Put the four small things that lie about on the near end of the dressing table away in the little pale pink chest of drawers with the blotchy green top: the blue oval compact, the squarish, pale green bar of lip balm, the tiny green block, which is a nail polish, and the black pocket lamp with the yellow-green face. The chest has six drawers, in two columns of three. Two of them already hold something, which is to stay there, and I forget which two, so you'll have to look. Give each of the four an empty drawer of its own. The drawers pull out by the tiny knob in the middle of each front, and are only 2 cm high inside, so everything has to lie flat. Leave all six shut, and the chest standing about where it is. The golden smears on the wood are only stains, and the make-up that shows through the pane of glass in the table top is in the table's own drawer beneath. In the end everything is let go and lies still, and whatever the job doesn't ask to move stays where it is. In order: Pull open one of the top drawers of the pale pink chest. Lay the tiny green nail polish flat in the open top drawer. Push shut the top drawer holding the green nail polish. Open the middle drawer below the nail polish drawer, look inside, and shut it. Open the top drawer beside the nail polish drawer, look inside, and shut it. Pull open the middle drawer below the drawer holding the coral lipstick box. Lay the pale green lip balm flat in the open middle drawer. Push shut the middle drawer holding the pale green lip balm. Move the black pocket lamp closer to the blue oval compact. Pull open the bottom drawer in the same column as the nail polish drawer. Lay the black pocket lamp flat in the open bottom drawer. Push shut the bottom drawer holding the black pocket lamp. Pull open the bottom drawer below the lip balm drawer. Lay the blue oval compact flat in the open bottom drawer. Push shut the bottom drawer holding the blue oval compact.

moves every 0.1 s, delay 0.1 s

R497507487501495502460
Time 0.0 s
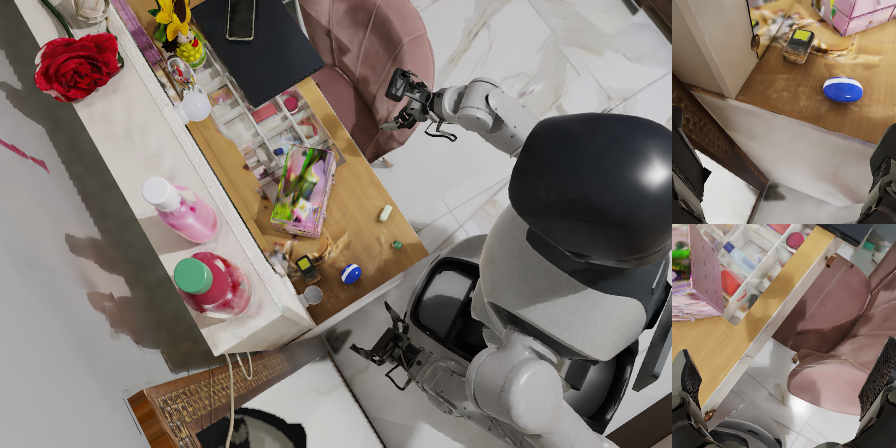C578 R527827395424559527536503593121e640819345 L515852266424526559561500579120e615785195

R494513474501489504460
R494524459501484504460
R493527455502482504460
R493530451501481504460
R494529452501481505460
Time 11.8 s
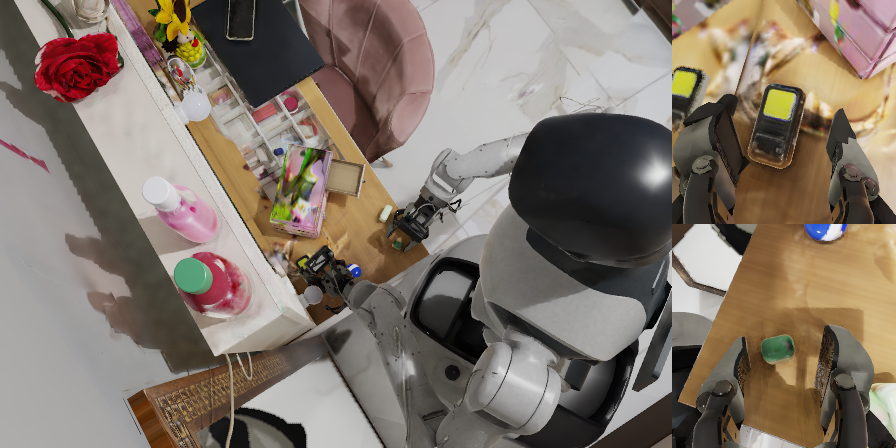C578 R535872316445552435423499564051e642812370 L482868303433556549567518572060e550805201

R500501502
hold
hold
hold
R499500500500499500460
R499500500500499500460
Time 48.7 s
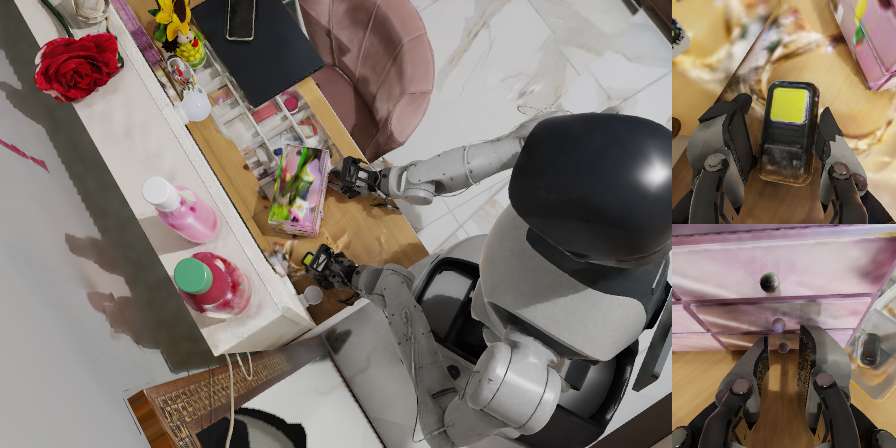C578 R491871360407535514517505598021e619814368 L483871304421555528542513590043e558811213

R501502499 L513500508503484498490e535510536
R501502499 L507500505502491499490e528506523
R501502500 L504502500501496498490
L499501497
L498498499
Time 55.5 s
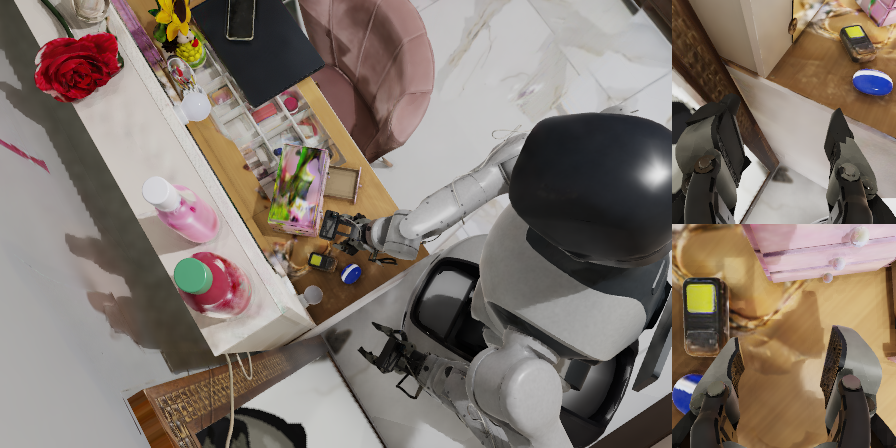C578 R496865319441579516527500596061e600813351 L516851257417532545548501588057e602777178

R471504461498502488500e458475445
R481515479498501495500e482485457
R496518491498502496500
R501507496
R499498498
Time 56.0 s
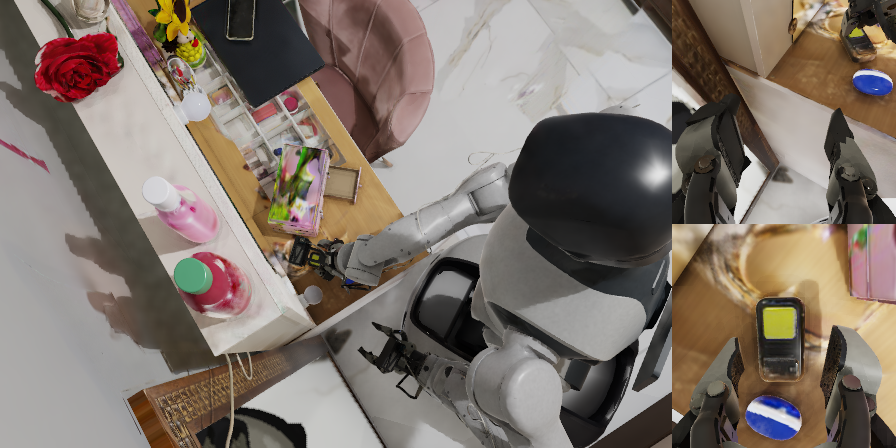C578 R487869305455588515528499596061e583804333 L516851257417532545548501588057e602777178

R498498501
R498499501
R498499501
hold
hold
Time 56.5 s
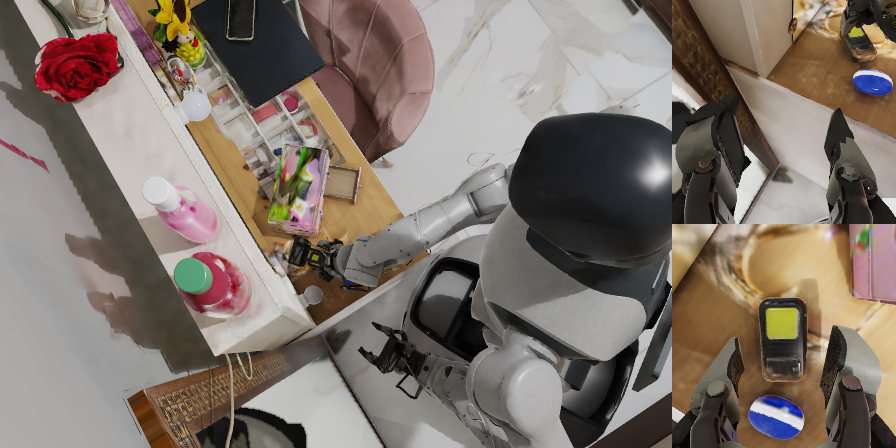C578 R487869305455588515529499596061e583804332 L516851257417532545548501588057e602777178

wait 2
R500503500
R501505500
R501506499
R502507498
R502507498
R502506498
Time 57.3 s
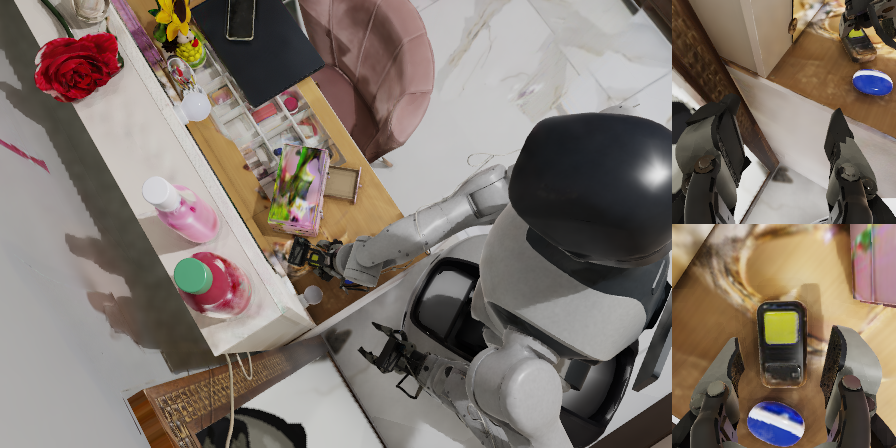C578 R486871305454588515529499596061e583804331 L516851257417532545548501588057e602777178

R501507499
R501508499499499500500
R502507499
R502507499
R502508500
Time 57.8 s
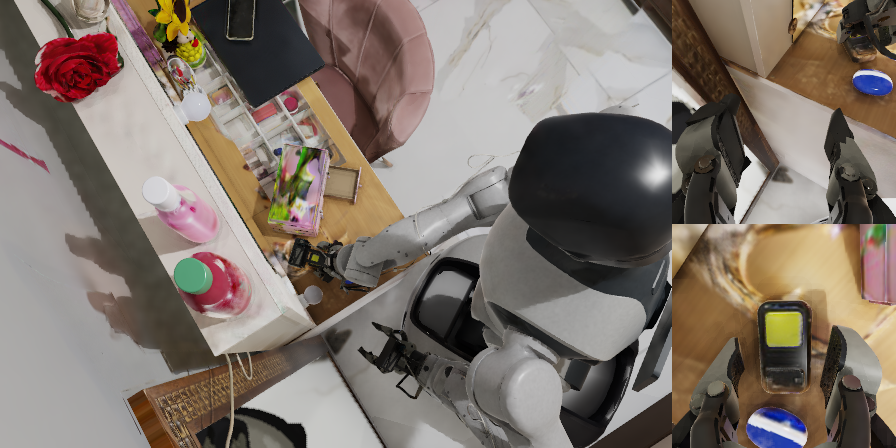C578 R486873305454588514529499596061e583804331 L516851257417532545548501588057e602777178

R502507499
R502504498
R501502498
R501501498
hold
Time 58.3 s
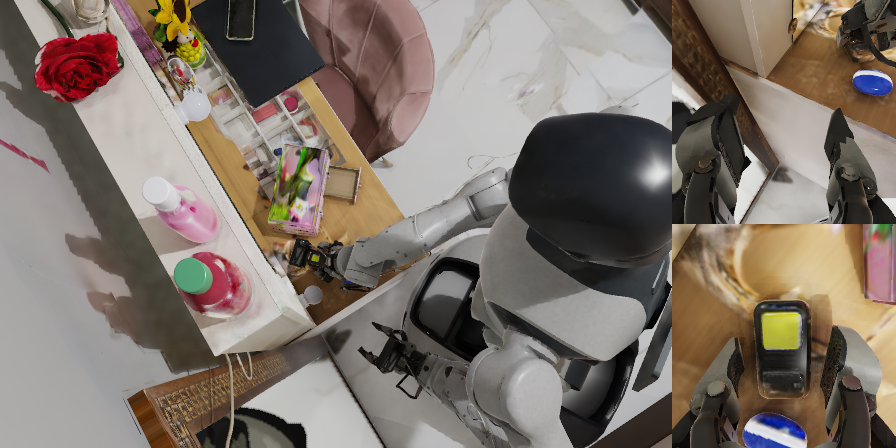C578 R487875305454588514529499596061e583804330 L516851257417532545548501588057e602777178

hold
R501502499500499500460
R500502500500499500460
R500501501500500500460
R501501501500500500460
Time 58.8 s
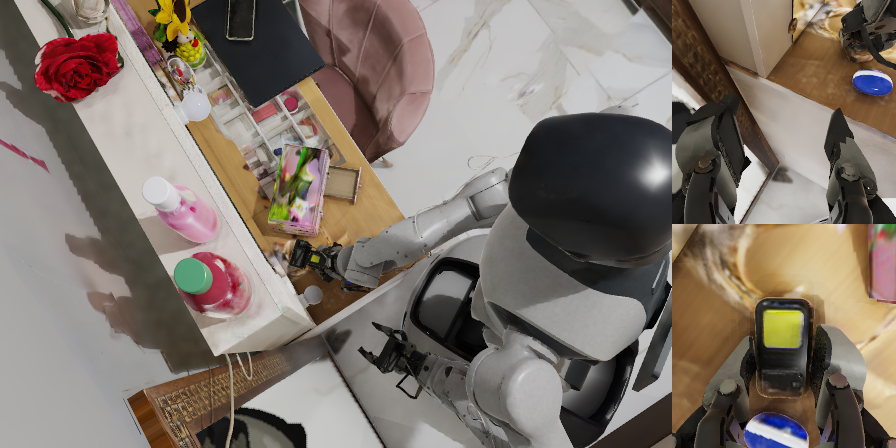C578 R487875304454588514528500596041e583804330 L516851257417532545548501588057e602777178

R501501501500500500460
R500501501500500500460
R504487504
R507472506
R513471529501498499490
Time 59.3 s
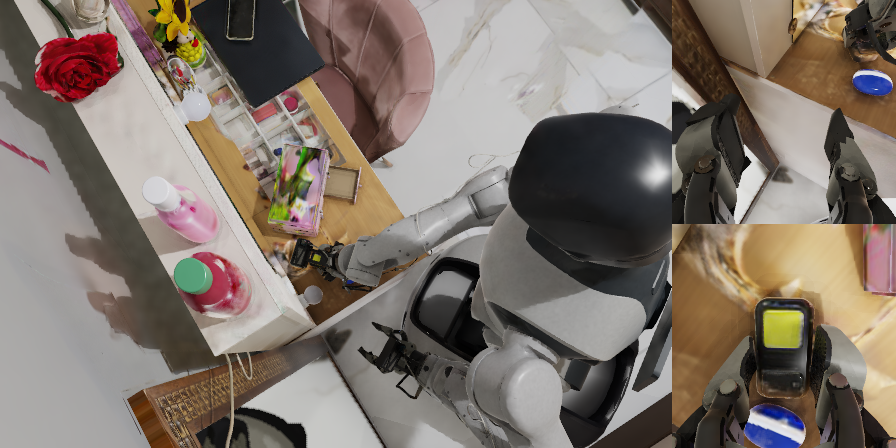C578 R489873305455588513528500596041e585805333 L516851257417532545548501588057e602777178

R521479550500496498490
R523488566501497498490e528515550
R522490565501497498490e529511543
R518494560500498497490
R513496559499498497490
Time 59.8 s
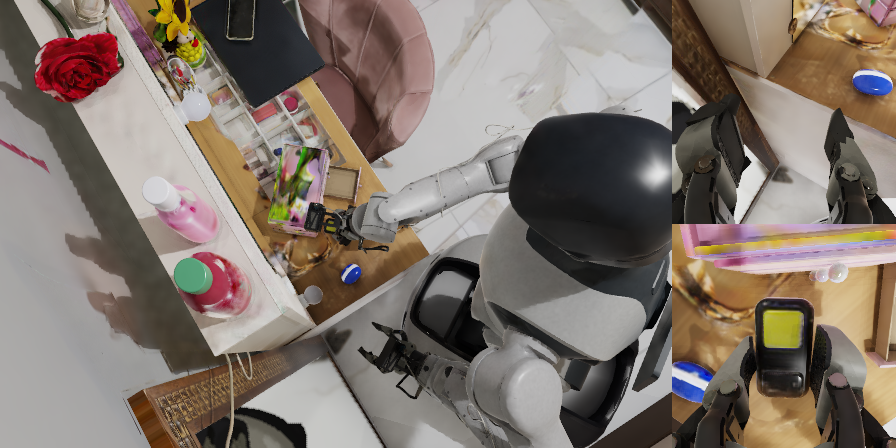C578 R498864328459591510522499598041e594810353 L516851257417532545548501588057e602777178

R508497558500498497490
R504497558500498498490
R502497550500498498490
R502497544
R501498525
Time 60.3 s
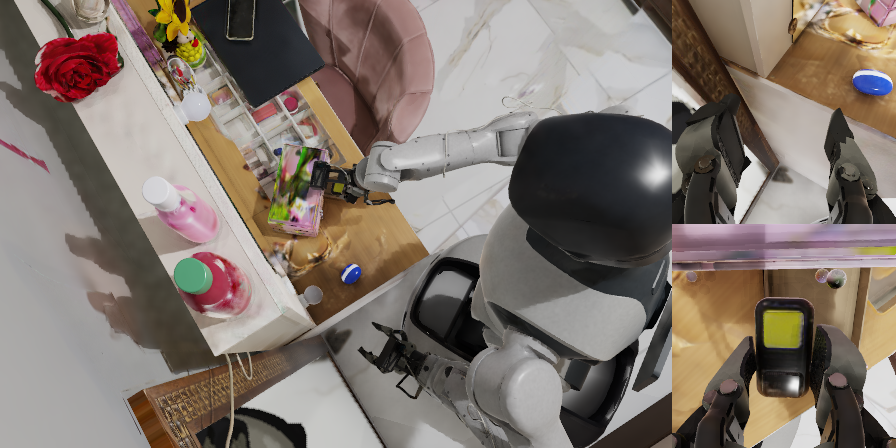C578 R502863353463593506517500599041e600809367 L516851257417532545548501588057e602777178

R500499511e500495509
Re498496505
R499499502
hold
hold
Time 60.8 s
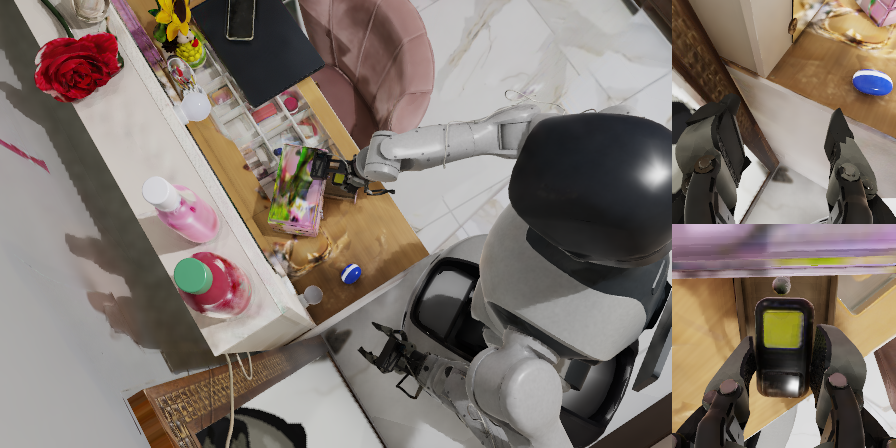C578 R502863358463593507518500598041e600807370 L516851257417532545548501588057e602777178

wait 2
R499502500500499497490
R499505500499499495490
R498506499499499495490
R498506498499500495490
R498505497499500495490e488491503
R496504497e491492505
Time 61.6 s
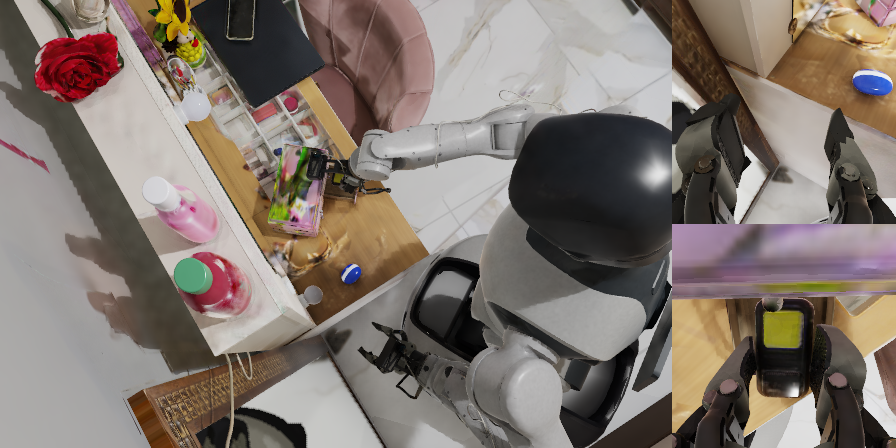C578 R502866358471596506517499598041e596806369 L516851257417532545548501588057e602777178

R494503502
R496505502500500501490
R495505498
R498504497
R498504498500500504490
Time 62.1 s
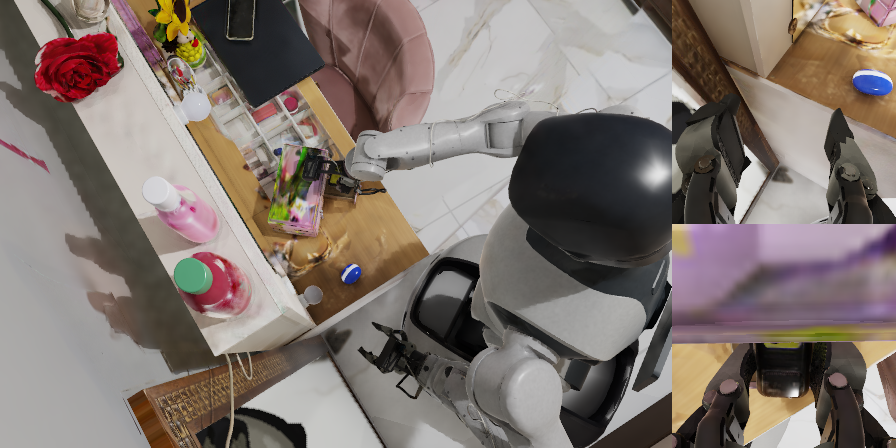C578 R500868359471596506517499598041e594804370 L516851257417532545548501588057e602777178

R497505498501499508490e511504506
R501508500501500508490e515505506
R503506501501500504490
R503506500501500506490
R500506499502500510490
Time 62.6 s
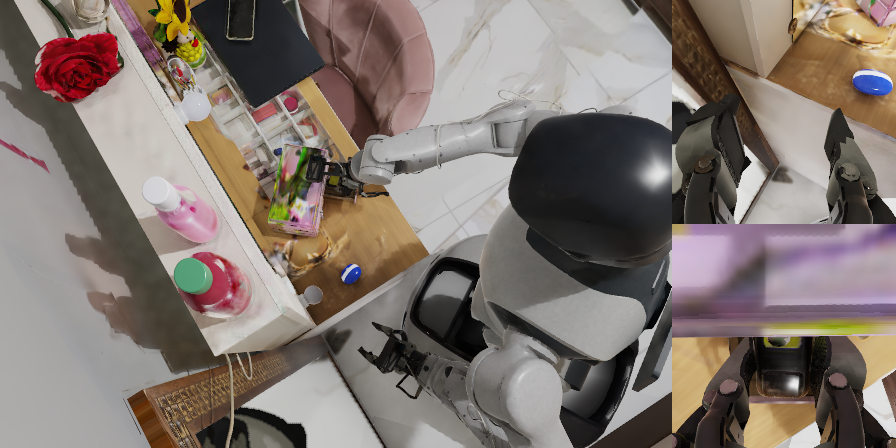C578 R498870358460591508517499599041e598806371 L516851257417532545548501588057e602777178

R504508499501500507490
R504505500
hold
hold
hold
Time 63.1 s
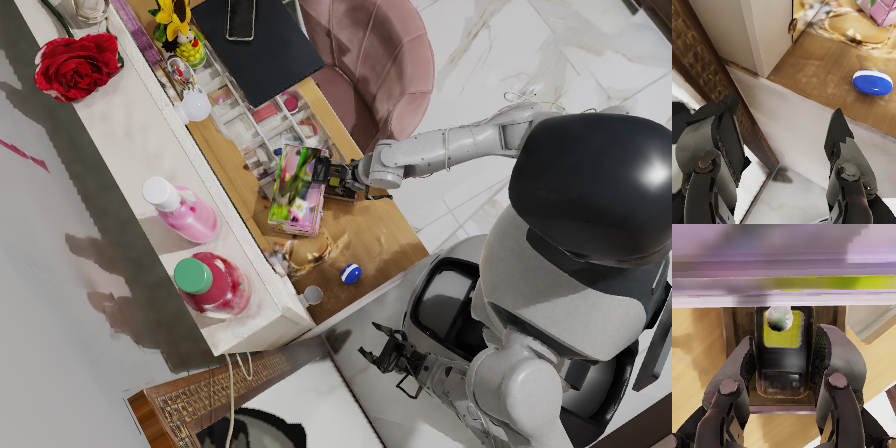C578 R499872358453588509517499599041e603808371 L516851257417532545548501588057e602777178

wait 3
R500499500500500500514
R500499500500500500507
R500500500500500500505
hold
R501487500500500501500
R502474500
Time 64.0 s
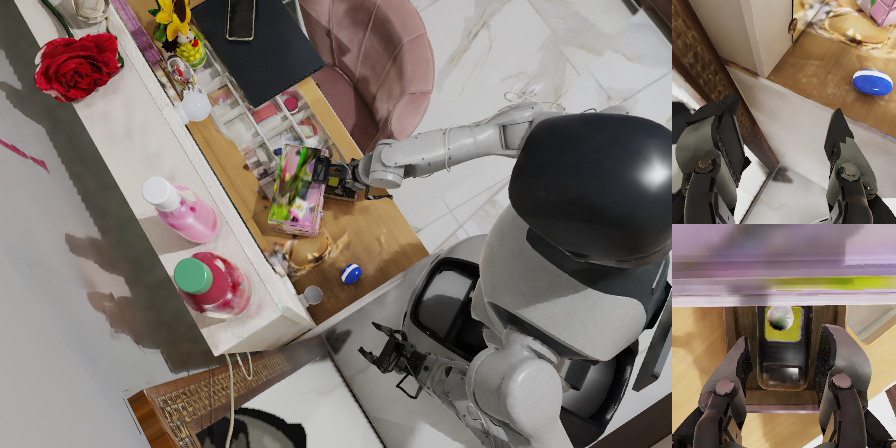C578 R499871358453588509517499599048e605808371 L516851257417532545548501588057e602777178

R510477499502500514500
R519487498505500527500
R537505494505500528500
R539509493504500528500
R537510495504500528500
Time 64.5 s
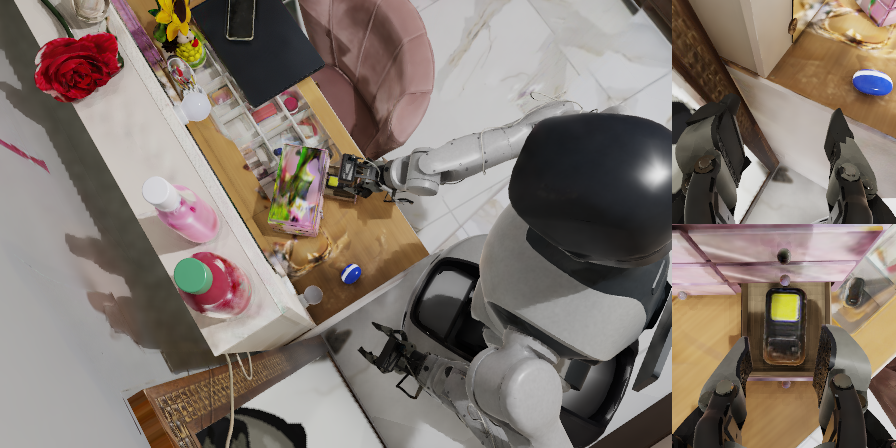C578 R505862357424563514517499599048e624812373 L516851257417532545548501588057e602777178

R537513494504500526500
R525523496503500515500
R512531498501500506500e507507480
R501518500e499506486
R501508499
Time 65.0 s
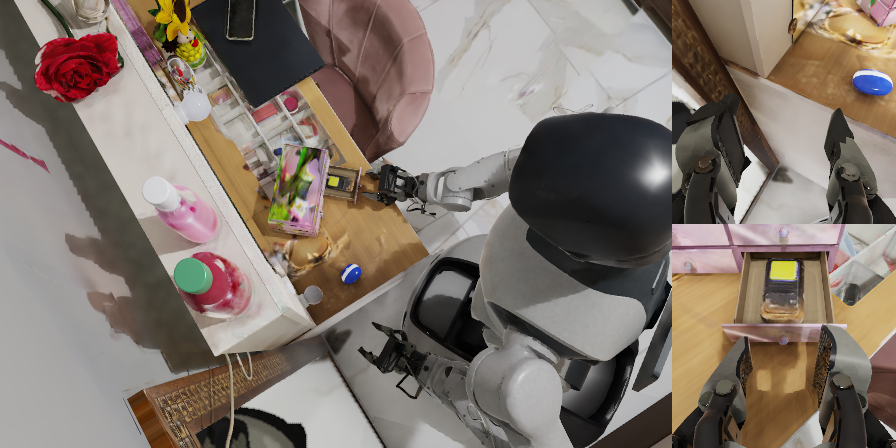C578 R515870356407535516517500599048e642814366 L516851257417532545548501588057e602777178

hold
hold
hold
R492500500500500500473
R484500501500500500473
R470498504500500500483
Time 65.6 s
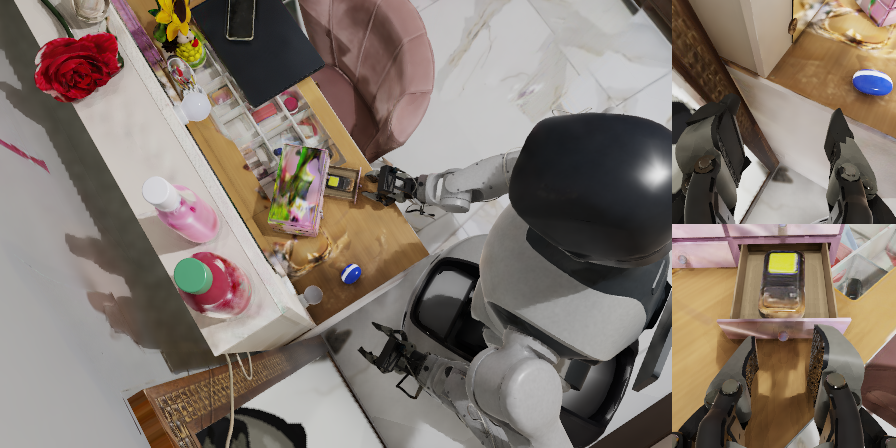C578 R514871356408535516517500599031e640814364 L516851257417532545548501588057e602777178

R461498505
R457497506
R457497506
R465497504
R473497502
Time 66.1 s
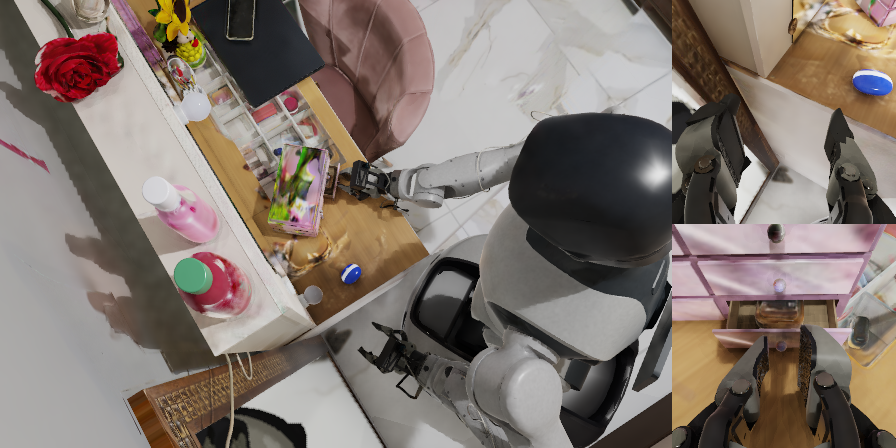C578 R496871359408535516517500599021e626816362 L516851257417532545548501588057e602777178

R486499500
R495499499
hold
hold
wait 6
R509499490
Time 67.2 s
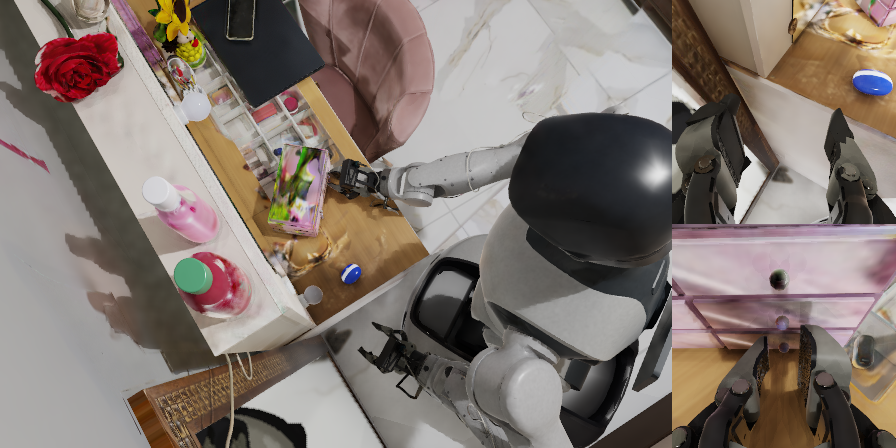C578 R491871360408535516517500599021e621816361 L516851257417532545548501588057e602777178

R519497481
R512500458498500500500
R498502443496500500500
R487501439495499501500
R485501449497500501500
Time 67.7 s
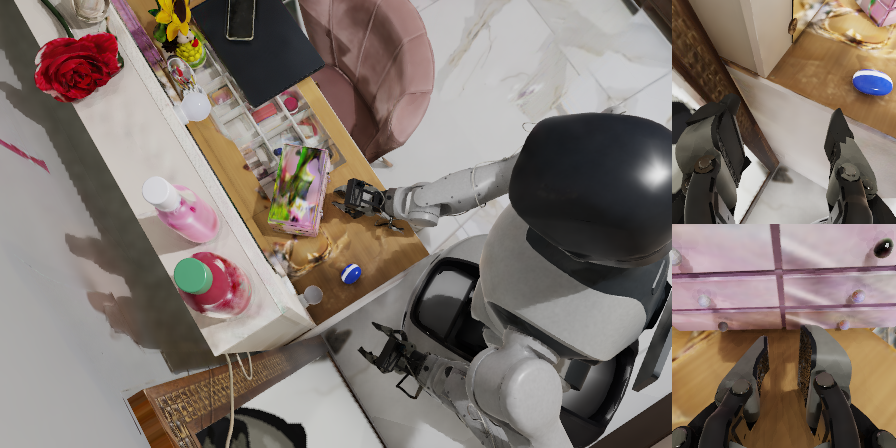C578 R494870343407535515517503598021e622818355 L516851257417532545548501588057e602777178

R484503475
R482503491
R488502502
R495500502
hold
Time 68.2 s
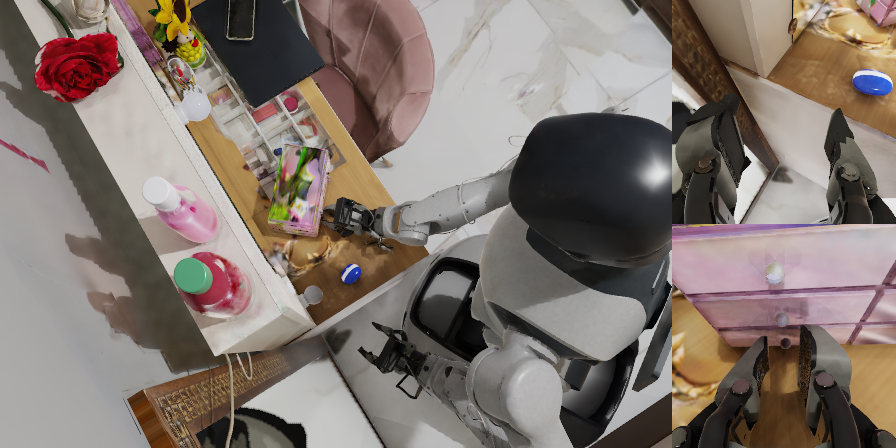C578 R487871334407535515517505598021e615818348 L516851257417532545548501588057e602777178

hold
hold
R499501502
R498502502
R498501502
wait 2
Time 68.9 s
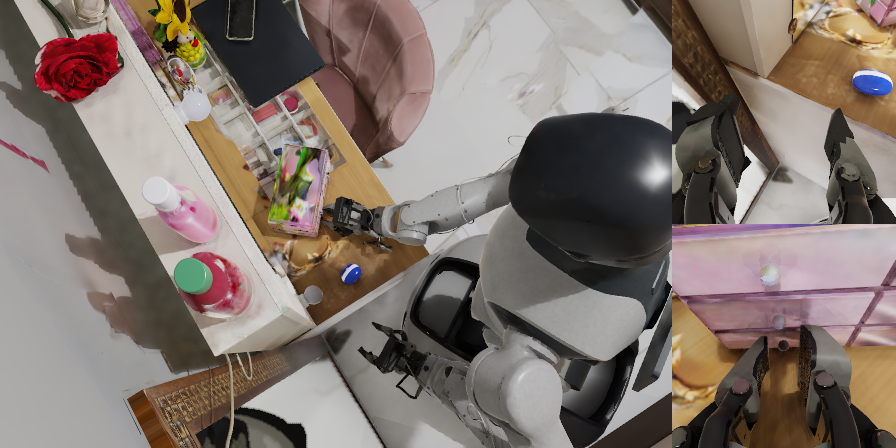C578 R487872334407535515517505598021e614818348 L516851257417532545548501588057e602777178

hold
R500500501499500500479
R500500501499500500479
R500500500500500500490
R500500501500500500494
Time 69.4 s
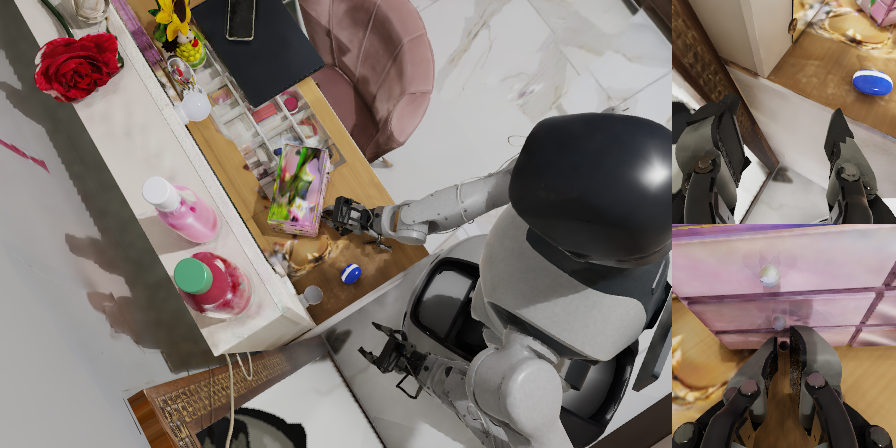C578 R487872334407535514517506598008e614818348 L516851257417532545548501588057e602777178

R500500501500500500494
R500500501500500500494
R507500499
R513500498
R523500496
R530500494
R534500493
